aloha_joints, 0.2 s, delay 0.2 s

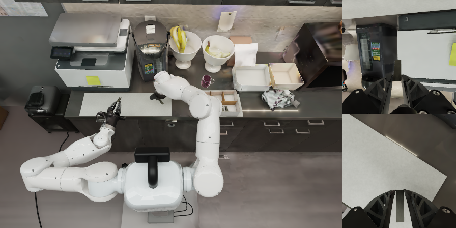R joints 25 -86 -50 -66 145 47 -9, 559 -8 63, 24 14 -96, 54 -84 1, 12. L joints 45 -7 -7 -125 119 26 -37, 478 233 148, 98 -20 -1, 20 98 1, 13. Camera -158 -44 1167, 48 -3 -88, -3 -100 2
[0.782, -0.126, -0.128, -2.175, 2.081, 0.453, -0.650, 0.15, 0.436, -1.495, -0.866, -1.157, 2.539, 0.817, -0.155, 0.14]

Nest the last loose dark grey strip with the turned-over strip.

[0.786, -0.310, -0.114, -2.200, 2.195, 0.372, -0.813, 0.09, 0.552, -1.402, -0.934, -1.329, 2.624, 0.730, -0.220, 0.09]
